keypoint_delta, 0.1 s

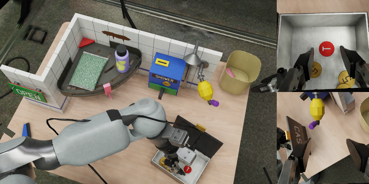R 337 729 365, -54 83 15, 70 35 62, 59. L 158 978 186, 43 86 -27, -53 0 -85, 42. Camera 994, 0 90 43, 100 0 0

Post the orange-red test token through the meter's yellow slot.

R500500500497499497503502503 L500502499498500497503500504
